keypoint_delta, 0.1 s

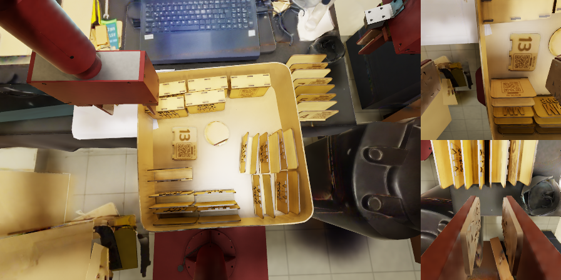R 317 352 272, 0 100 -1, -3 1 100, 15. L -151 363 142, 0 100 1, 100 0 1, 74. Base. Head 0 78. Camera 559, 0 98 21, 100 0 0

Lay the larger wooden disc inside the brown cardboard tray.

R500500500499500505500500496 L482498501500500500500500499 B500500501 E500500
